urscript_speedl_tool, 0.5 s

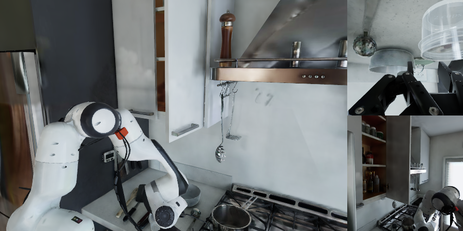R -17 713 965, 5 58 82, -100 -2 7, 42. Camera 822, 0 23 97, 100 0 0

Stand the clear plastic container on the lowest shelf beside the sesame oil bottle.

speedl(in_tool([0.008, 0.002, 0.036, -0.01, -0.02, 0.01]), a=5)
rq_move(133)
